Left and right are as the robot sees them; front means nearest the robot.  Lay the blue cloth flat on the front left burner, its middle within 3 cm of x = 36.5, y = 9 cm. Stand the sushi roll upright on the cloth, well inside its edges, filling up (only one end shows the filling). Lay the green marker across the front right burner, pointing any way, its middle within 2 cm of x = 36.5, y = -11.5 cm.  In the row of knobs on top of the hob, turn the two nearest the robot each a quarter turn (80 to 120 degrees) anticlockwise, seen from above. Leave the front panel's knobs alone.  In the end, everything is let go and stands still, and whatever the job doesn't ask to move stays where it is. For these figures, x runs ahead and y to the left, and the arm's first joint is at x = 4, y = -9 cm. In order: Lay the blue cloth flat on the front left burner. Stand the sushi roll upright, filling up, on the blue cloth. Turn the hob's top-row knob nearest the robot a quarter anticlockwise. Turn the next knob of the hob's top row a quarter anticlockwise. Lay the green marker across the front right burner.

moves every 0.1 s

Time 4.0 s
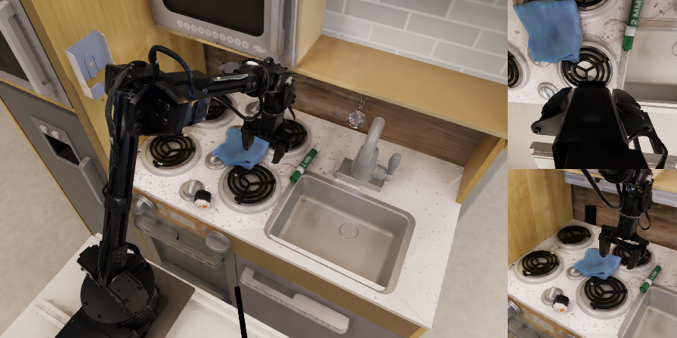C551 R505638371485598491412490546052

R488504504499499499495
R475509507498496499495
R463516522501496495486
R455520537504495491488
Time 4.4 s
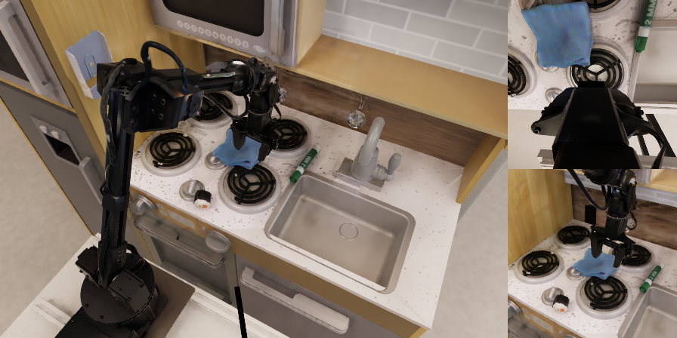C551 R499640374487599491413493549043

R454523546507495491487
R457524550509496491493
R466528543507498493500
R473526537507499495500
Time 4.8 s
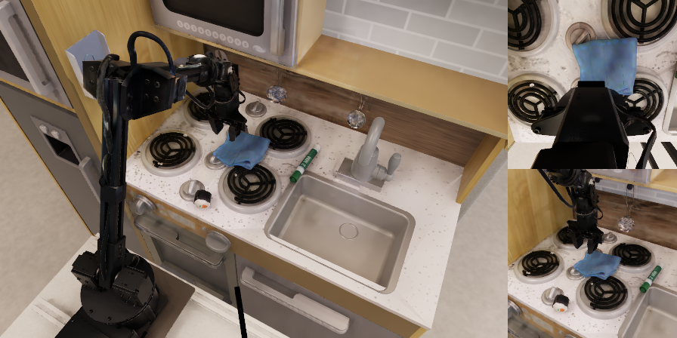C551 R485647394501600505413498550030

R484524525503499497500
R491521514
R495514506
R497508502
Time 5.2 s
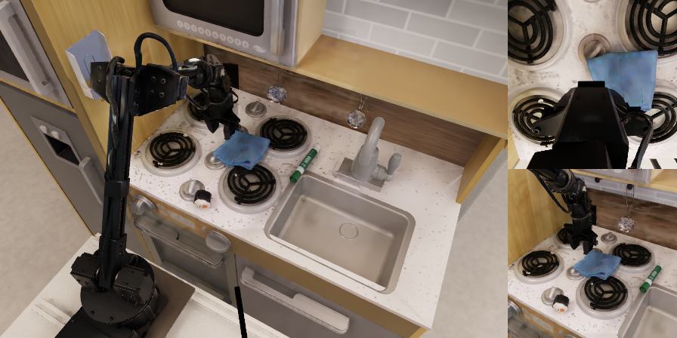C551 R483652399502600506414499550030

R497505501
R498504501
R498505500
R497505500
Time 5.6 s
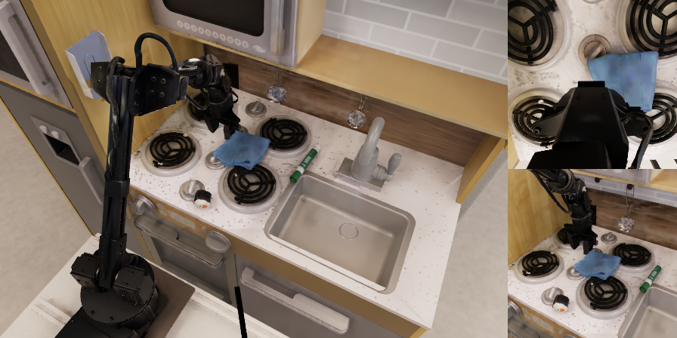C551 R483653400503600506413499550030

R498503500
R499502500
hold
hold
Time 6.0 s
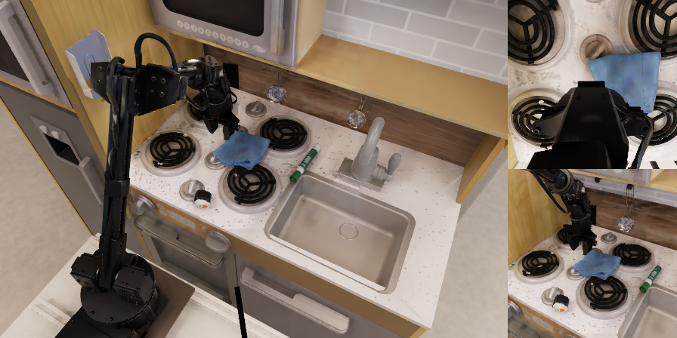C551 R482653400503600507413499549030

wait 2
R503509500
R506519501501500500500
R506520499
R505516498
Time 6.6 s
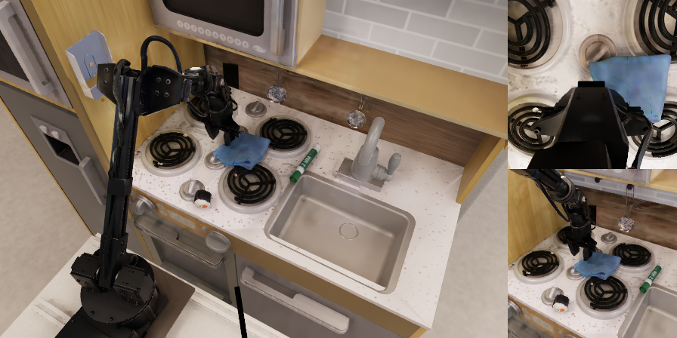C551 R482659400503600507413499549030

R504509499
R504503500
R503503499500501501470
R503502499500501501470
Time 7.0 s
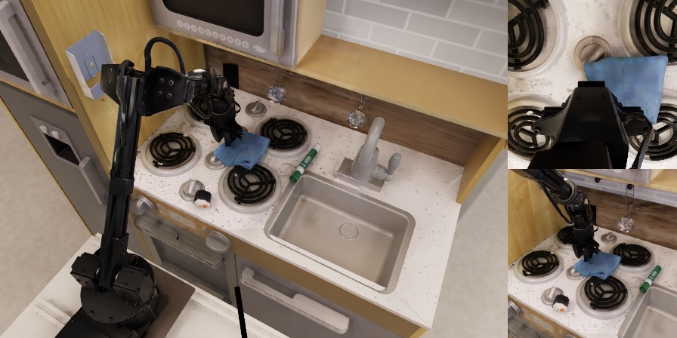C551 R485660400504600508413500549013

R503503498500501501483
R497502499500501501491
R498502500499501501492
R498501501500501501492
R498501499
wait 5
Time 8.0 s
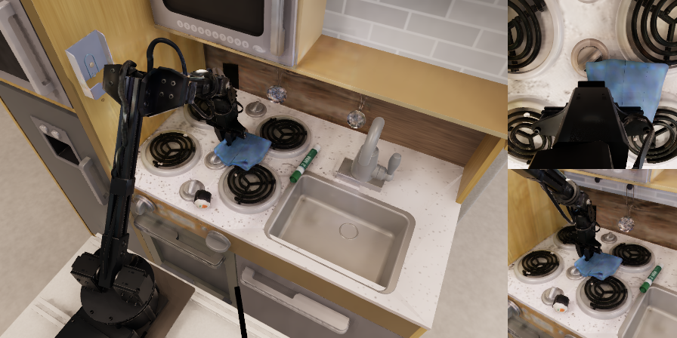C551 R485660400504600508413499548009

hold
R499488497503500498492
R497475494505500497492
R499460491504498498492
R503450491502495498492
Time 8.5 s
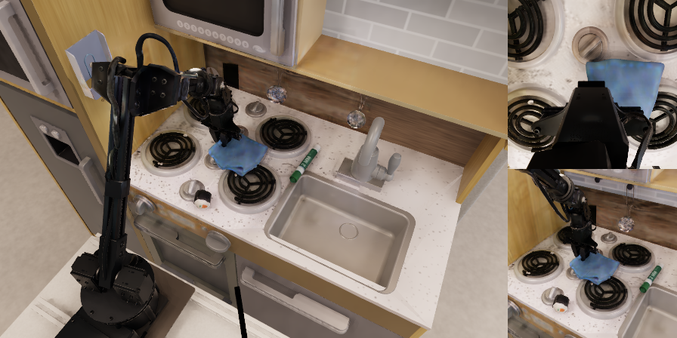C551 R483654397504600509413499550009

R504443495501495498492
R503444497501495499492
R496458504502479497492
R490468512504464495492
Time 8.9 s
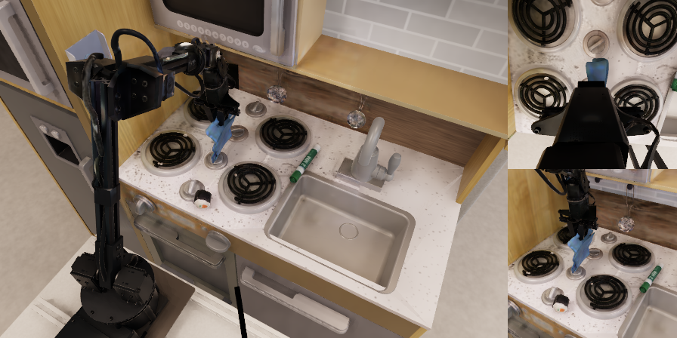C551 R482639396503600509405500530009

R480480518503457494492
R472486523503454494492
R470492523503453493492
R471497520502453491492
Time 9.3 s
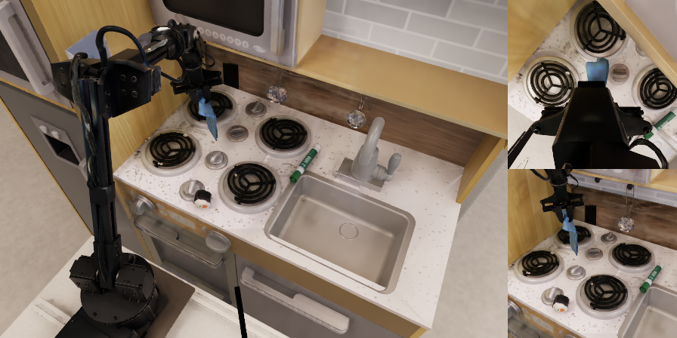C551 R471633405503599516406508467009

R473503517502453490492
R476505517503453490492
R481506512503460491492
R486507507503466492492
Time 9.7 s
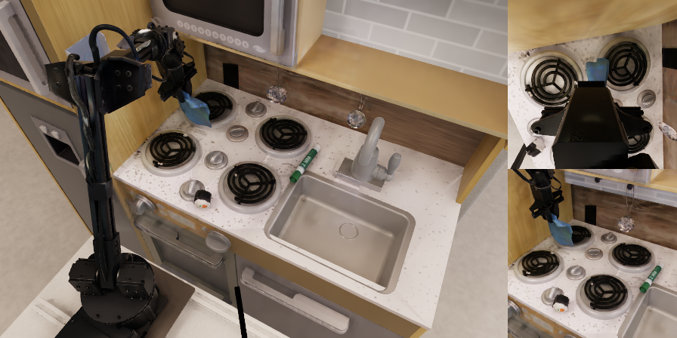C551 R461636410502598520442517420009

R487517492499481497492
R486526479495494500492
R485531468491498502492
R482529464491498503492
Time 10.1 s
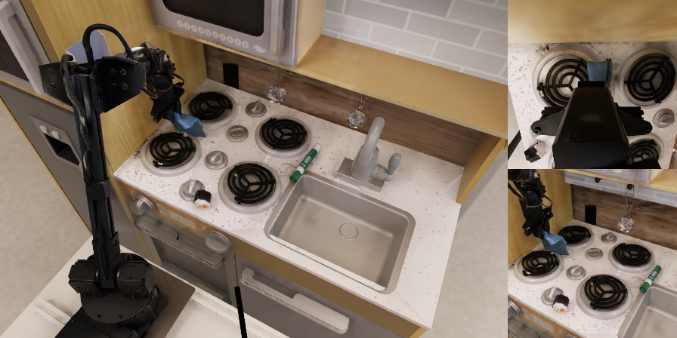C551 R454647402498599513451510413009

R483525465492498503492
R484522466493498503492
R487514473497498502492
R490510476
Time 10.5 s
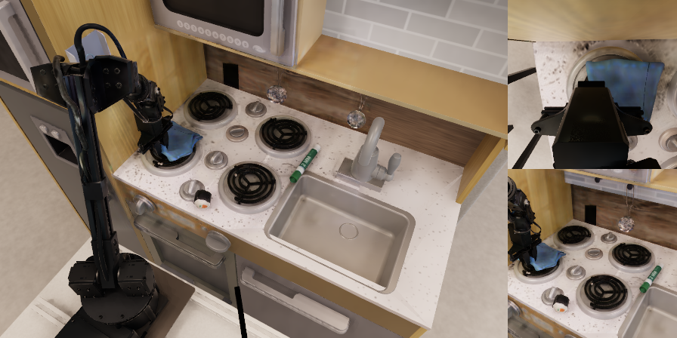C551 R448658389493600503451499413009

R492506483
R494503486
R496500491
R498498496
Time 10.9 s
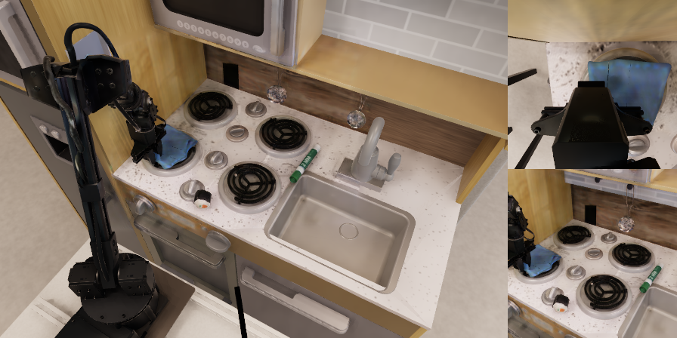C551 R445659386493600505451501413009

R501498498500499499514
R502498499500499499514
R502499499500498499511
R503498499
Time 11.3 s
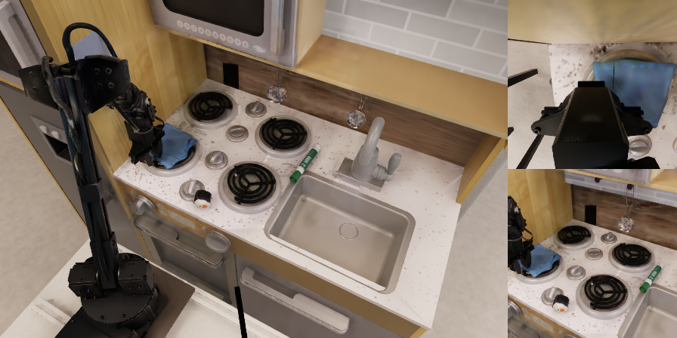C551 R444659385493600504451500413021

R503499499
R502498500
R502499500
hold
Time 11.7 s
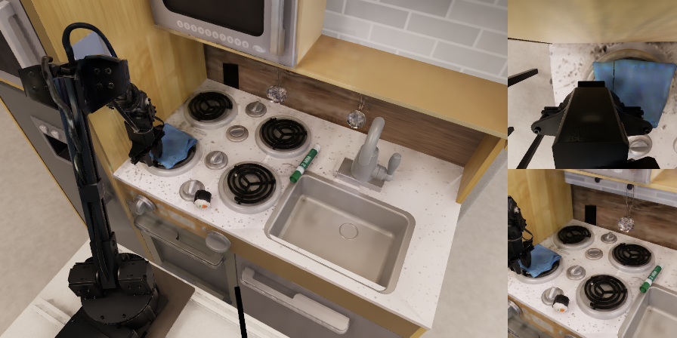C551 R444659385493600504451500413022

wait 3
R501489500
R500478501
R507475494507505498505
R515474490517511497505
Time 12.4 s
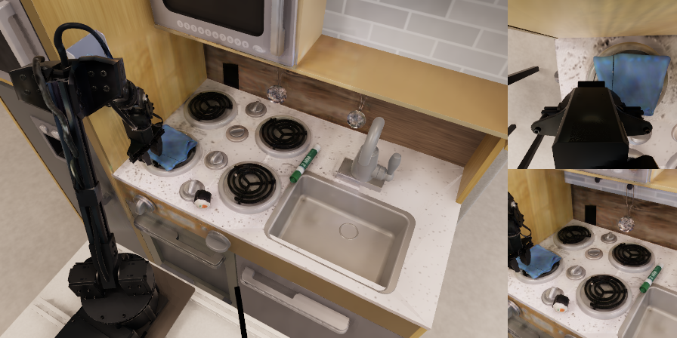C551 R446654382496600508448504415025

R524479480525518499513
R531482476529524500511
R537487471528528506517
R536490471528529511512
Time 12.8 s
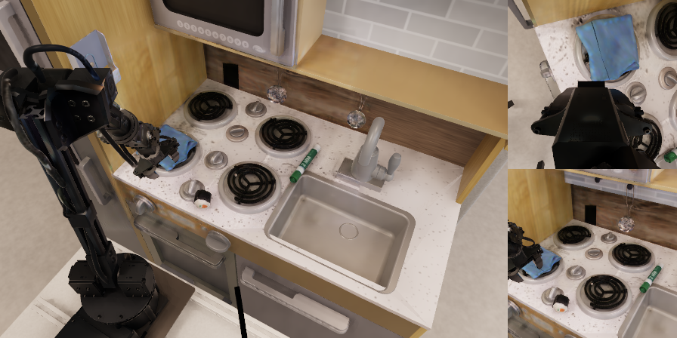C551 R456649372501589545423530443044

R540495469525535517507
R540498468522535523500
R539504471516536524500
R537507476512536524500
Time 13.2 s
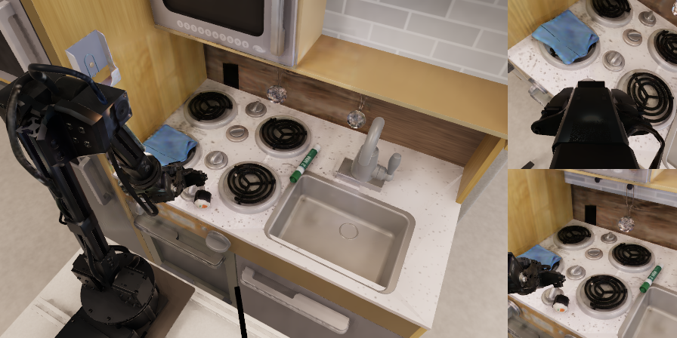C551 R469647362503571570401513491048

R527510485506525516500
R519515489499515509500
R511509496498507504500
R506503499499503502500
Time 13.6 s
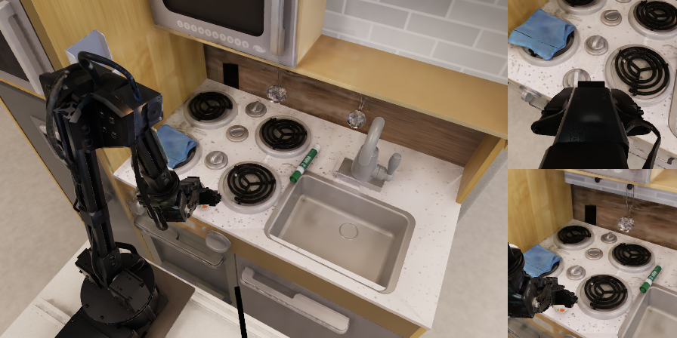C551 R474651358506572570400501508048

R503500501
R502501501
R502501501
R502500501
hold
R502500501
hold
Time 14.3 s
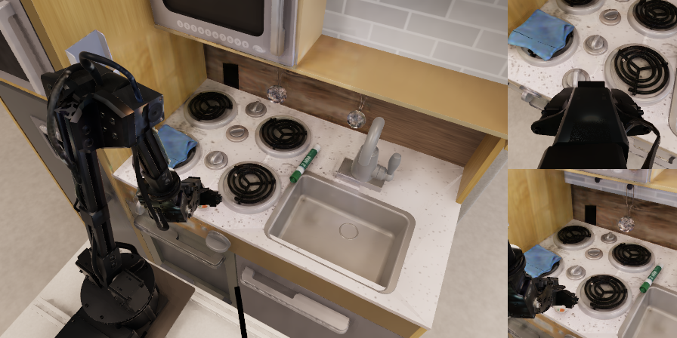C551 R474651357506572570400500508048

hold
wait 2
R499509504
R498519508
R496523508500500500500
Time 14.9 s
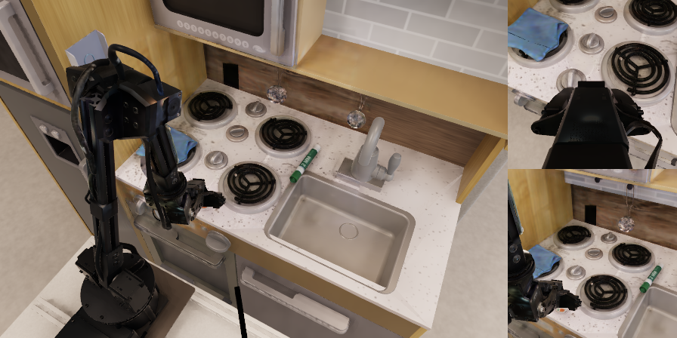C551 R476656359508571570401500512048

R493522507
R493517505
R495513504
R497507503500499500493
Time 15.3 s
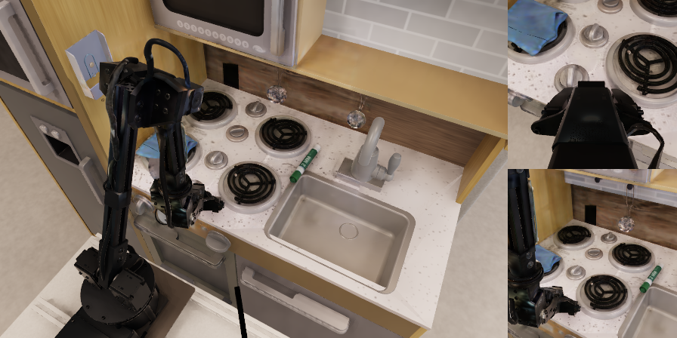C551 R475662361508572569401500511047

R497504502500499500493
R498501502500499500460
R499499502501499499460
R499499502501499499469
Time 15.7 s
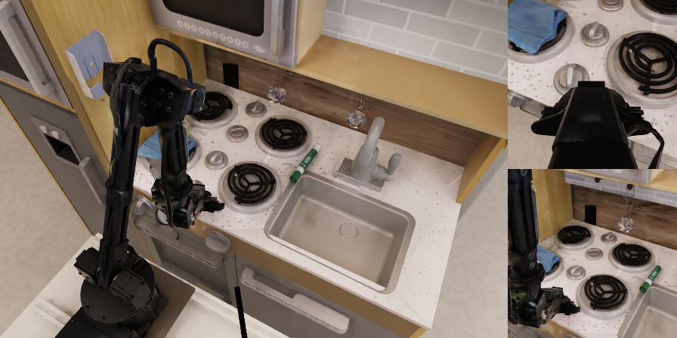C551 R475662361507572569401499511031

R498499501501499499470
R498499501501499500470
R498500501500499500470
R499500500
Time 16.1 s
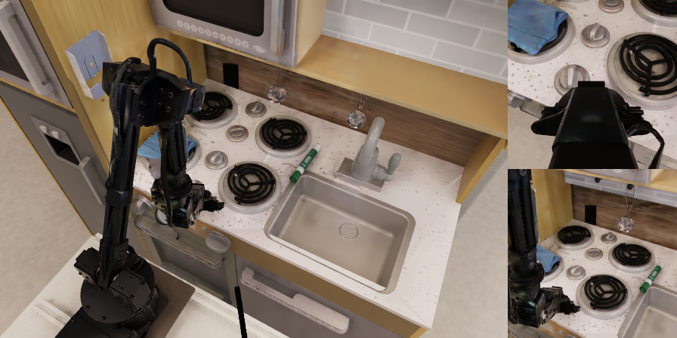C551 R475662362508571570401500511030

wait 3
R500489500
R500477501
R498472506504489491490
R496471510508478482490
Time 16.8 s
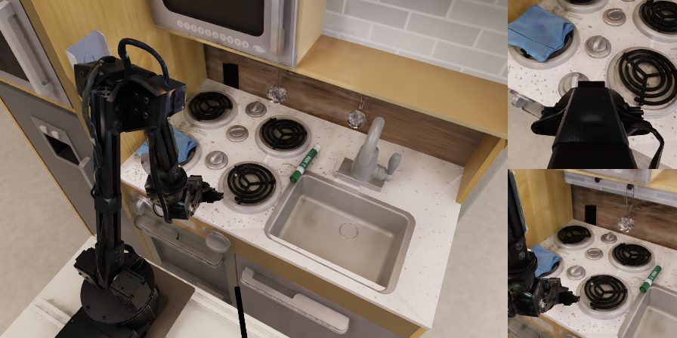C551 R474655363506570572400507501030

R493479513507466474490
R491483516506459468490
R490488517506458467490
R490489520508458466490
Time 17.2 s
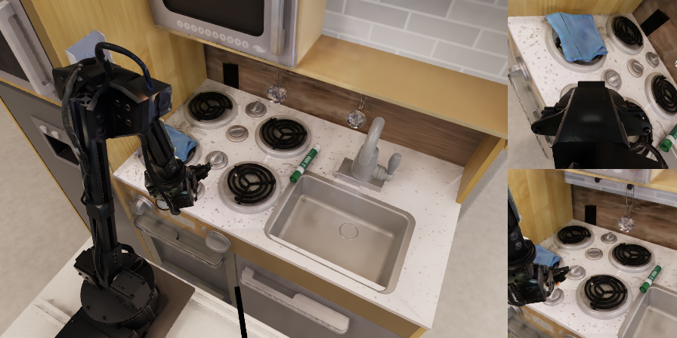C551 R470650368493565576422544455030

R490492520509458465490
R489492520510458466490
R489494520511458466490
R489497520511459465490
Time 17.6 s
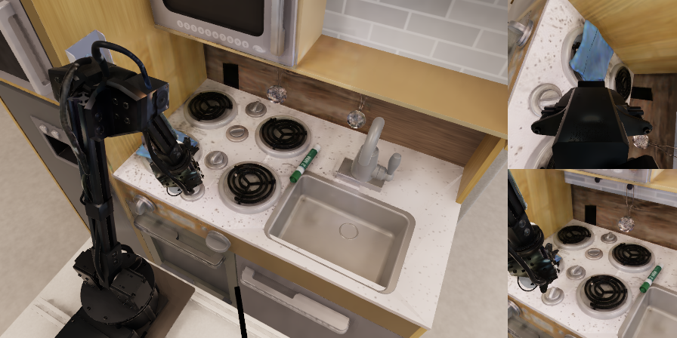C551 R465647377477561576501578437030

R488498520512459465490
R488499519513459466490
R488501518514459466490
R488502518515460466490
